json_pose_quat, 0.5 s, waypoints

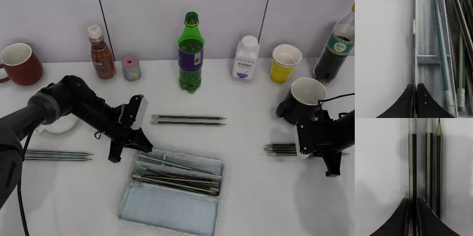R 356 -290 25, 15 24 -96, 99 -1 16, 6. L 372 81 28, -15 -65 -75, -98 21 2, 2. Camera 5 1 713, 55 1 -84, 0 -100 -1
{"right": {"position": [0.356, -0.290, 0.025], "rotation": [0.030, -0.696, -0.703, -0.140], "gripper": 0.006}, "left": {"position": [0.372, 0.081, 0.028], "rotation": [0.281, 0.591, -0.724, 0.218], "gripper": 0.002}}

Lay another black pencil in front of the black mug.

{"right": {"position": [0.355, -0.290, 0.016], "rotation": [0.031, -0.699, -0.702, -0.137], "gripper": 0.021}, "left": {"rotation": [0.277, 0.593, -0.723, 0.221], "gripper": 0.000}}
